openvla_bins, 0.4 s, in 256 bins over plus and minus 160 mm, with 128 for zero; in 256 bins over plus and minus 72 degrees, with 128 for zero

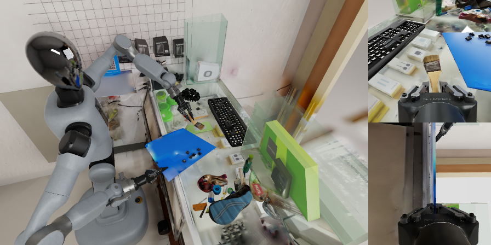R -95 246 1139, 86 -36 37, 0 -71 -70, 4. L 50 -16 1373, 53 85 5, -74 49 -46, 23. Camera 983, 0 -71 -70

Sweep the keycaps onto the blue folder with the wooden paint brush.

128 131 131 128 128 128 0 128 135 135 128 128 128 0
